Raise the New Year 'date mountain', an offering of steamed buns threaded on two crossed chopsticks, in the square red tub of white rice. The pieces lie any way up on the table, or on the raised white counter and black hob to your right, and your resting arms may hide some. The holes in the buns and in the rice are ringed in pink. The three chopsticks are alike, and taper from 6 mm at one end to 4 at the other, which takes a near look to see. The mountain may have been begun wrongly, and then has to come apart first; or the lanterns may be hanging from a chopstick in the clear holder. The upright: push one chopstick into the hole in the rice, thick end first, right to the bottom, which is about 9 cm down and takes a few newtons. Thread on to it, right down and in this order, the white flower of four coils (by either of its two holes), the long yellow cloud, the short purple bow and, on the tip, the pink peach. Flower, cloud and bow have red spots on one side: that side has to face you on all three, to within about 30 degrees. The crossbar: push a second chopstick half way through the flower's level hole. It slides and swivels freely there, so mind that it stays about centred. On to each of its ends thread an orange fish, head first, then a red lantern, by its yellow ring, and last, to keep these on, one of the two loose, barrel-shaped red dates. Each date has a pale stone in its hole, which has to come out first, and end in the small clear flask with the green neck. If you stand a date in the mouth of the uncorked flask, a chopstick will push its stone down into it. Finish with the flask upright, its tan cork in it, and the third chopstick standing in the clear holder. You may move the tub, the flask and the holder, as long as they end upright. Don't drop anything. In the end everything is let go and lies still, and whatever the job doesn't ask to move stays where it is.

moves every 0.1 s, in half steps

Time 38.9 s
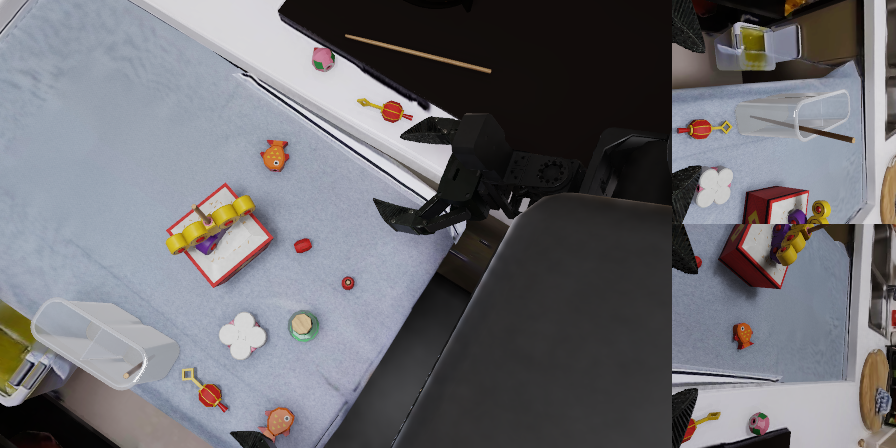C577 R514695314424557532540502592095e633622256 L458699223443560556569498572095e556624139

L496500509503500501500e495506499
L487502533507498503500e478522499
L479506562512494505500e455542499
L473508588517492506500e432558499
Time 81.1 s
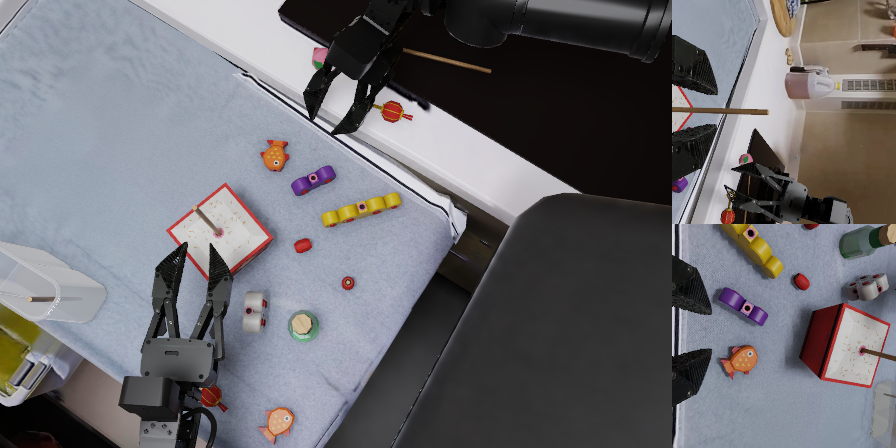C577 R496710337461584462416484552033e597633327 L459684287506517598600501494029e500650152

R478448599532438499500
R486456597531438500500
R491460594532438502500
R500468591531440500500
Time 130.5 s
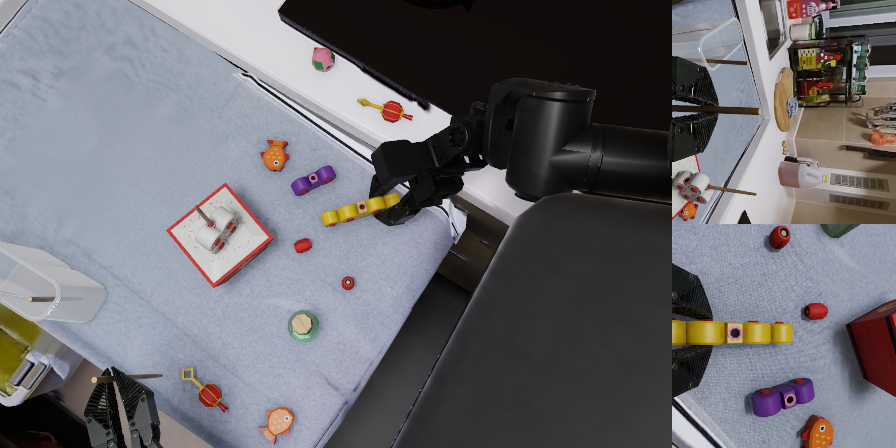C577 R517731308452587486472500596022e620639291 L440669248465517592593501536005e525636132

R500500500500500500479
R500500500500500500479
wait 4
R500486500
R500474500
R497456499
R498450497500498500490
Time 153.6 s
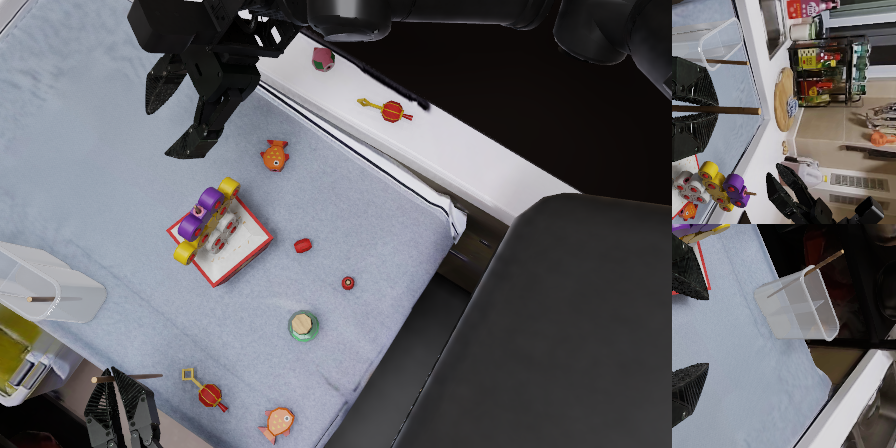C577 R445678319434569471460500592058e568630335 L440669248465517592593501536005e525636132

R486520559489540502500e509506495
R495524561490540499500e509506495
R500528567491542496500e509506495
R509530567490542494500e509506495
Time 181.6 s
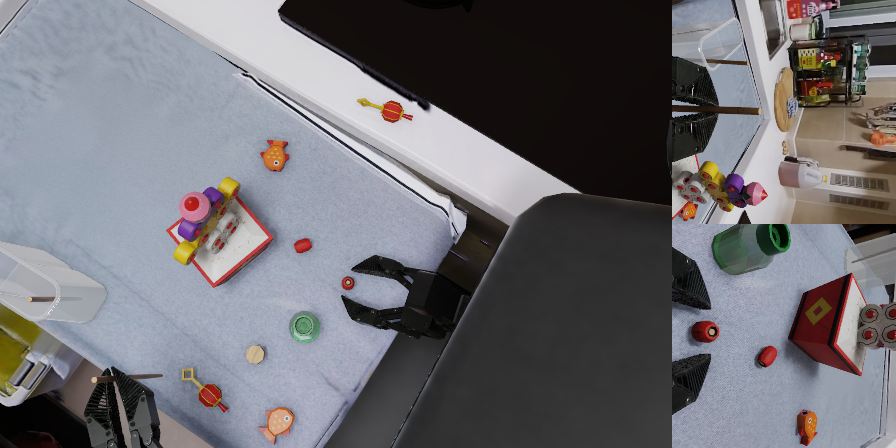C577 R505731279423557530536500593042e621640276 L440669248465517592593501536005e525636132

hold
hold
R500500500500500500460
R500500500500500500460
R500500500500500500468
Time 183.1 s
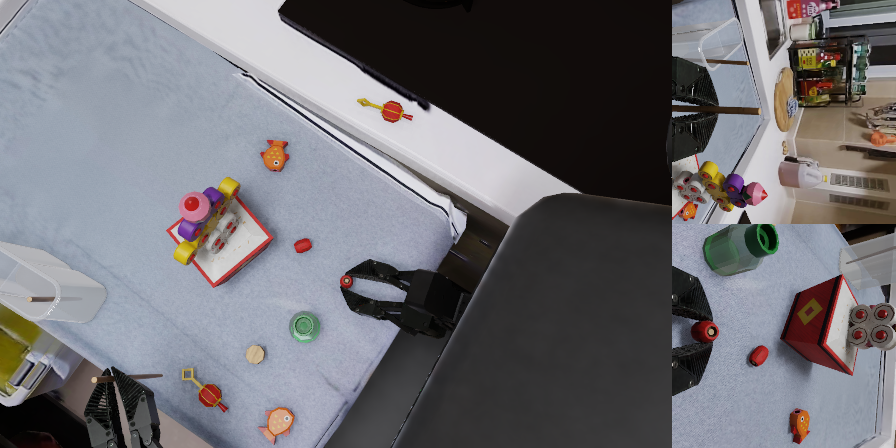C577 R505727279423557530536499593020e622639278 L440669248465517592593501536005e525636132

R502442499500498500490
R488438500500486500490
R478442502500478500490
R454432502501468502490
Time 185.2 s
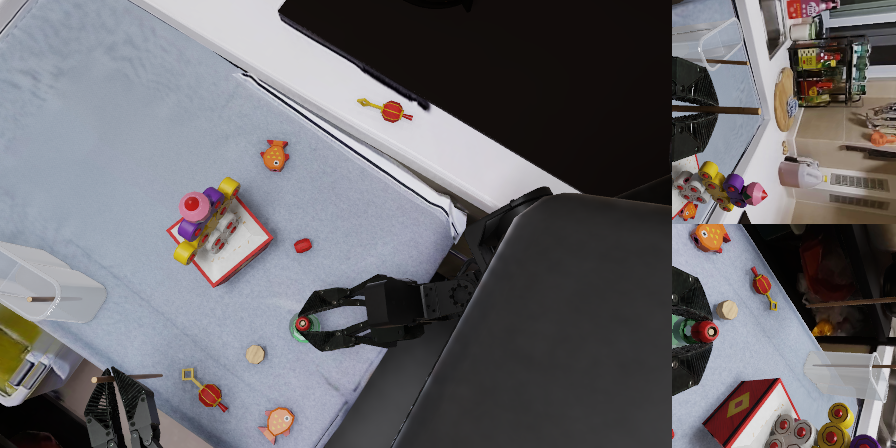C577 R489711261418556491489500599020e616640297 L440669248465517592593501536005e525636132

R498508497
R502510499
R500508500
R499506498
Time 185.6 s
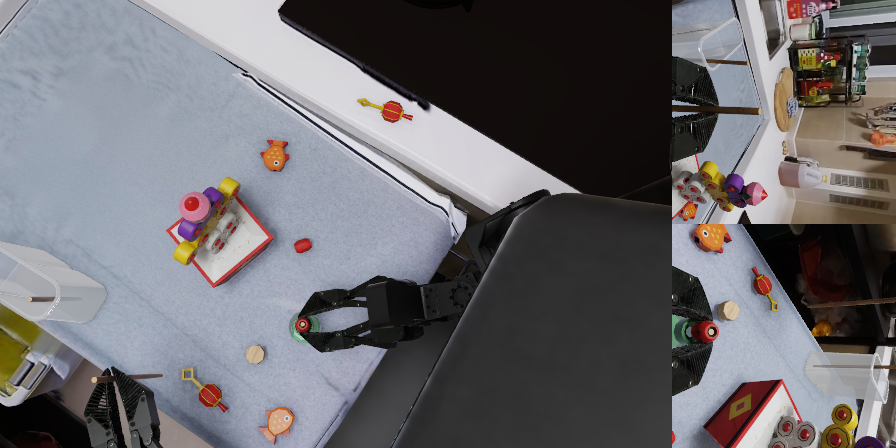C577 R489712261418556491489500599020e616641296 L440669248465517592593501536005e525636132

R499506498
R499506498
R500508500
R500510500
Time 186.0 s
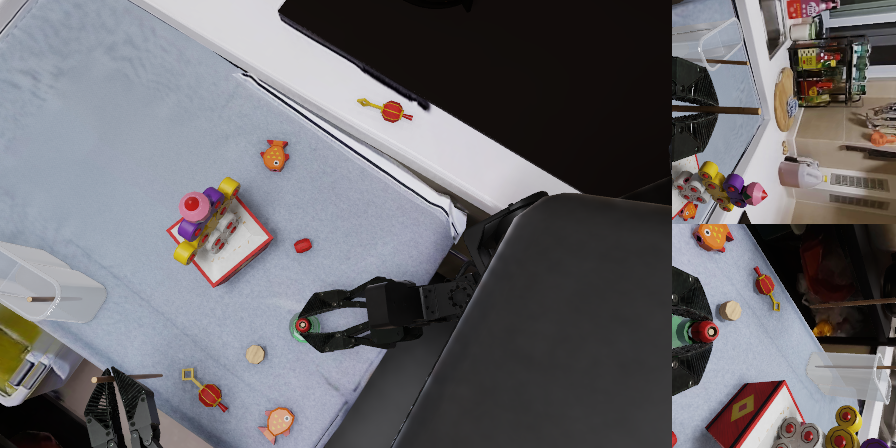C577 R489714261418556491489500599020e616641296 L440669248465517592593501536005e525636132

R500506500
hold
hold
hold
L512496505
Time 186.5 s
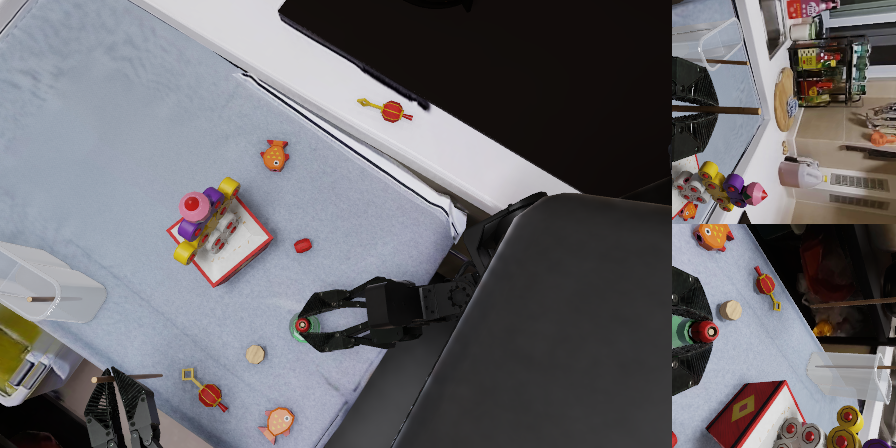C577 R489714261417556491489500599020e615641296 L440669248465517592593501536005e526636132

L524494509500502500496
L555486518501508497496
L575480525501510497496
L598474532500514500496
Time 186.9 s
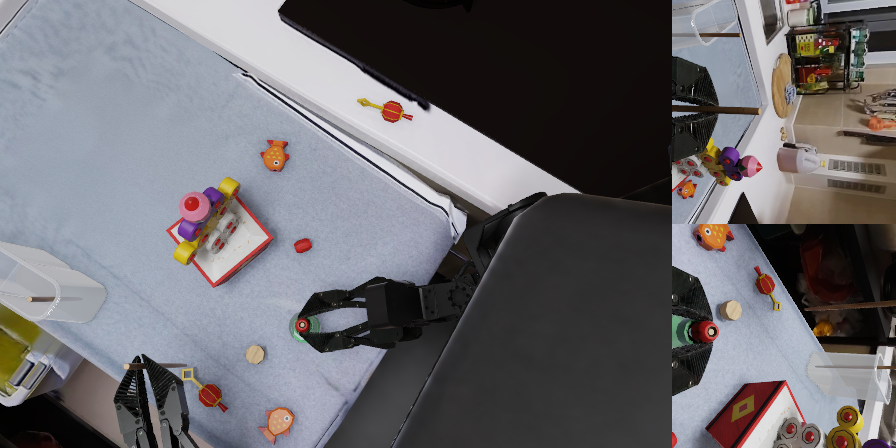C577 R489714261417556491489500599020e615641296 L452666253470517594595501531005e529633130

L612472536500516500496
L618468537501518497496
L616468535501518497496
L608470533501516497496
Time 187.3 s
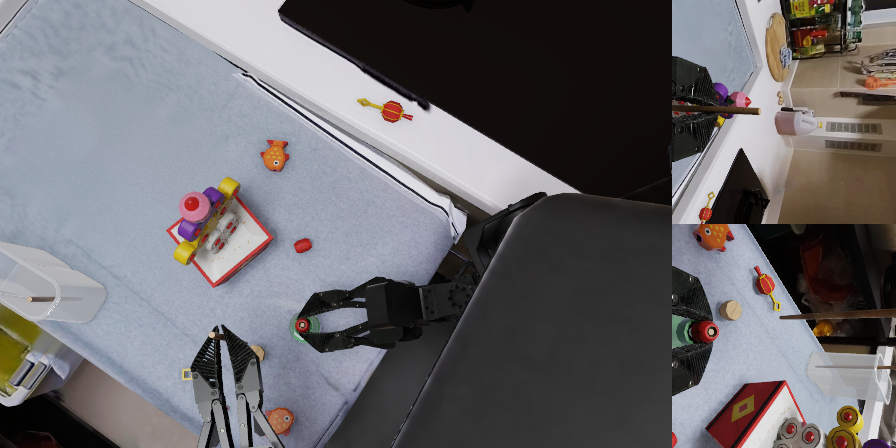C577 R489714261417556491489500599020e615641296 L474660260481518597598501519005e533627127

L601474533501514497496
L578480526502510499496
L561486520501508497496
L537502511
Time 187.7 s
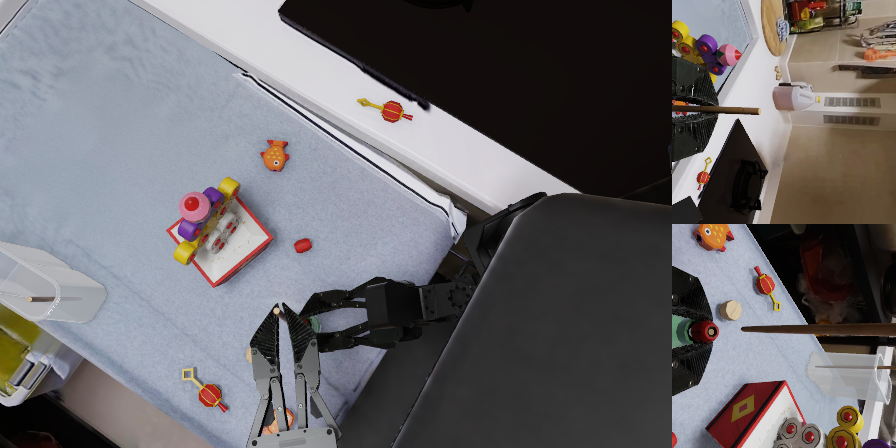C577 R489714261417556491489500599020e615641296 L489656265488517598599500513005e535625126

L517514506
L507522500
L503518501
L500508500
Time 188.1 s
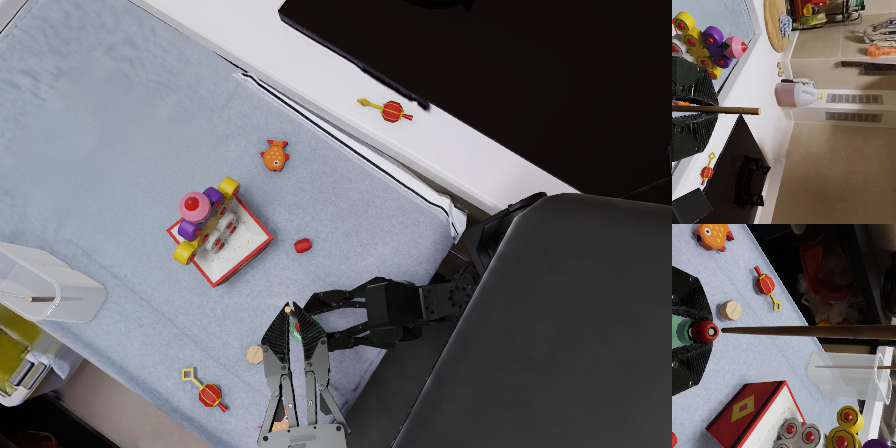C577 R489714261417556491489500599020e615641296 L490660265488518598599499512005e535625126

hold
hold
hold
L498504501
L498508501
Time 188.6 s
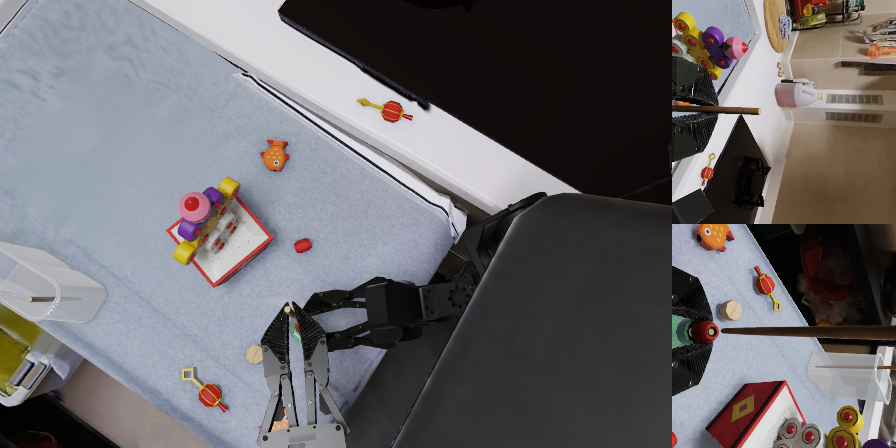C577 R489714261417556491489500599020e615641296 L490660265488518598599500512005e535626126

L498510501
L498510501
L498510501501500502496
L500510500
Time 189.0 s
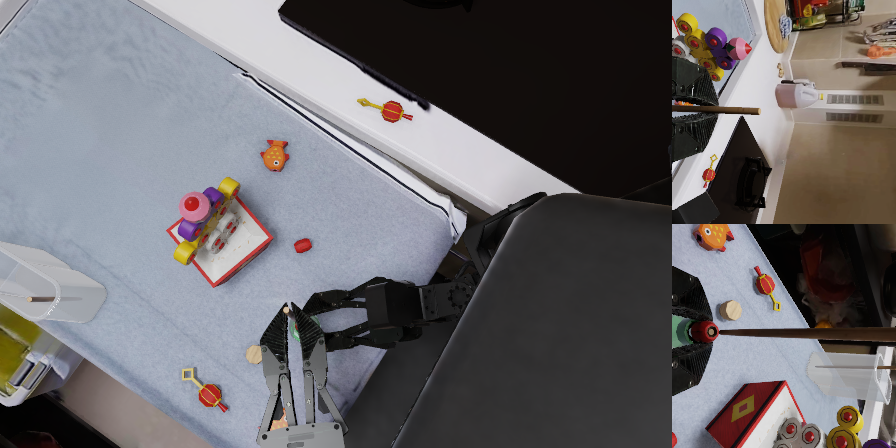C577 R489714261417556491489500599020e615641296 L490662265488517598599500512005e534626127

L500512500
L500512500
L500510500
L501508502
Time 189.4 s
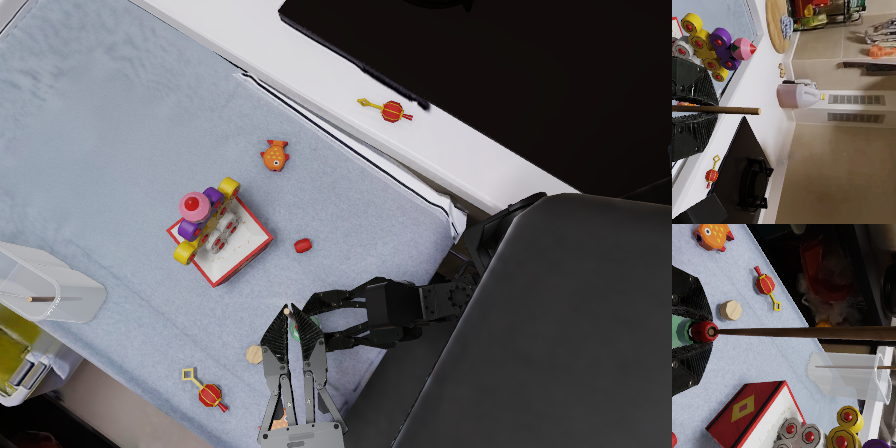C577 R489714261417556491489500599020e615641296 L490664265488517598599500512005e534627127

L501506502
L500508500
L500512500
L500516500
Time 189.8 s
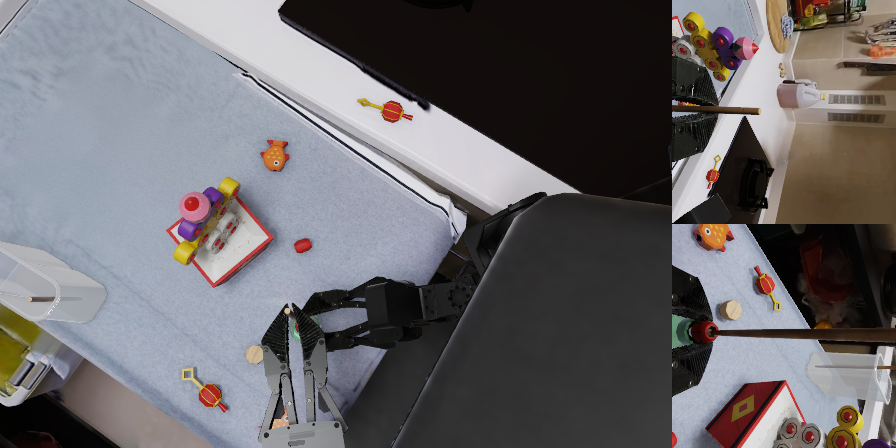C577 R489714261417556491489500599020e615641296 L490665265488517598599500512005e534628128

L500514500
L500514500
L500516500
L500514500
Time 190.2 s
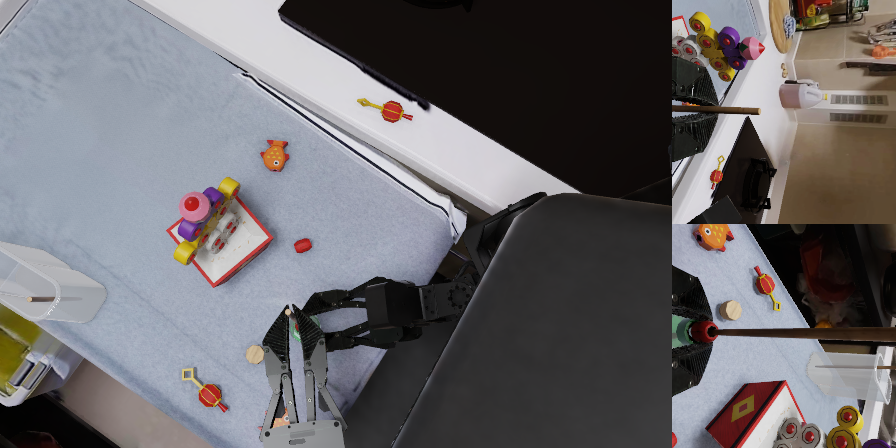C577 R489714261417556491489500599020e615641296 L490668265488517598599500512005e534628128

L500514500
L502514499
L500514500
L501508502
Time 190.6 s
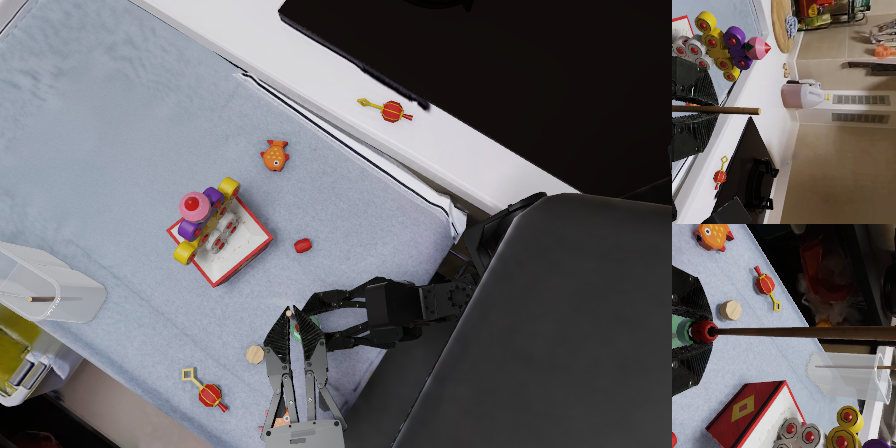C577 R489714261417556491489500599020e615641296 L490670265488517598599500512005e534629129

hold
hold
hold
L500490500
L500482500
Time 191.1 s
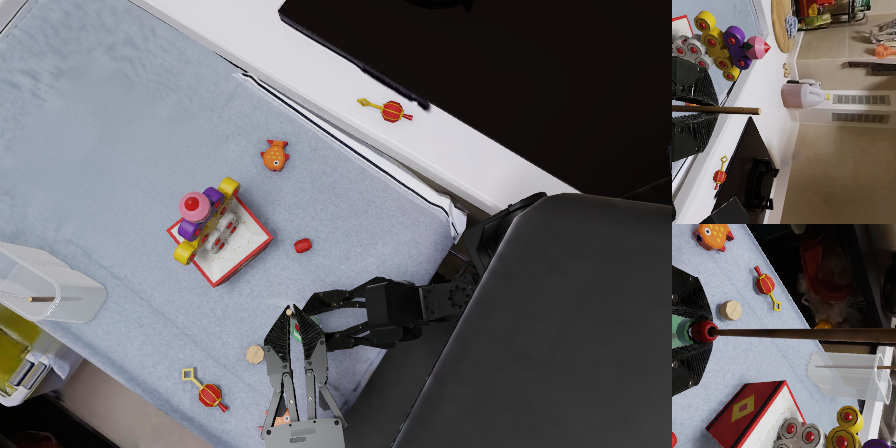C577 R489714261417556491489500599020e615641296 L490669265488517598599500512005e534629129

L500458500
L499442498
L499436498
L502440499
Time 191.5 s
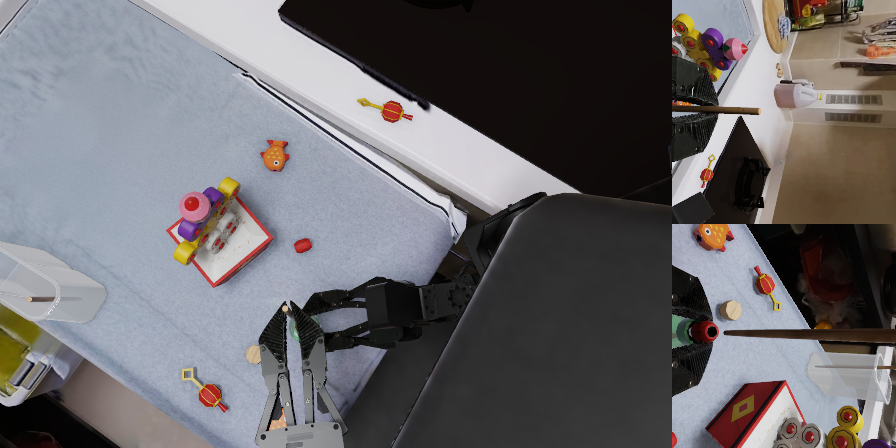C577 R489714261417556491489500599020e615641296 L490659265488517598599500512005e534626126

L502452499
L502464499
L499480498
L499486498
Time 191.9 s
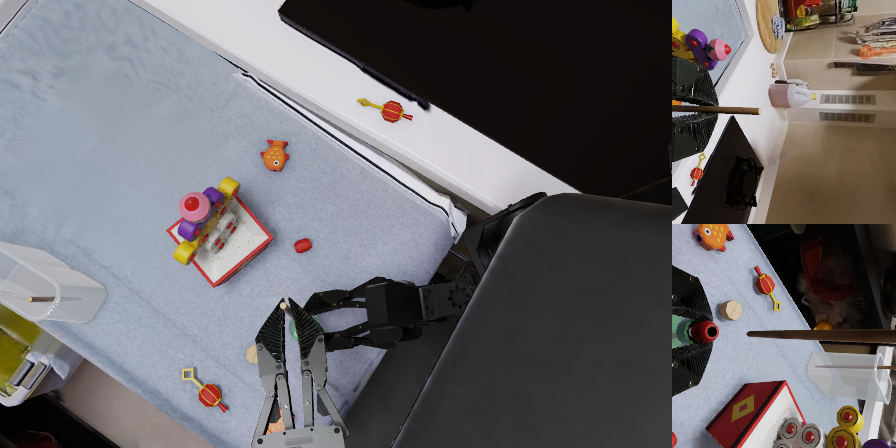C577 R489714261417556491489500599020e615641296 L490652265488517598599500512005e535624125

L499494498
hold
hold
hold
R500488500
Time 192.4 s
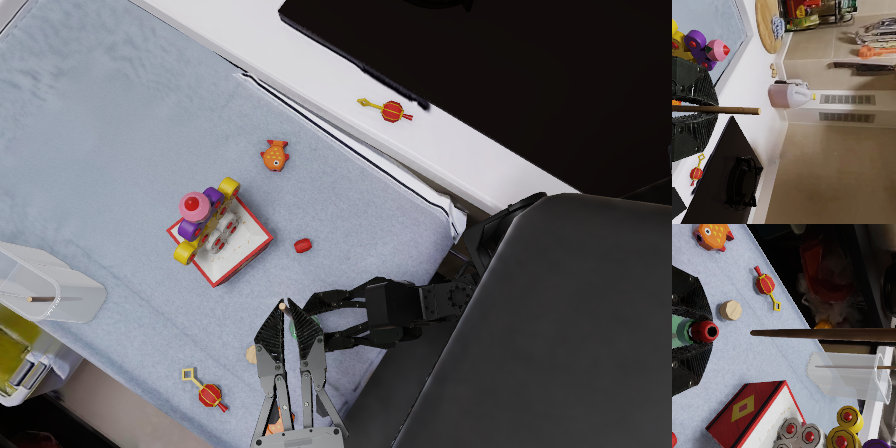C577 R489714261418556491489500599020e616641296 L490652265488517598599500512005e535623125

R500474500
R507468503499502503490
R510468508498504508490
R539488526497508511490
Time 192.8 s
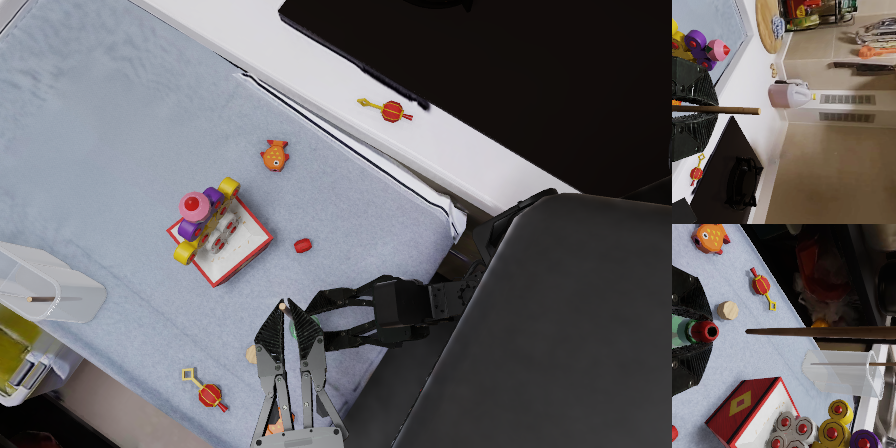C577 R491710262416553492491500600020e619638297 L490652265488517598599500512005e534623125

R561506540497514514490
R581532554495522512490
R582538560494526510490
R563540558495528503490
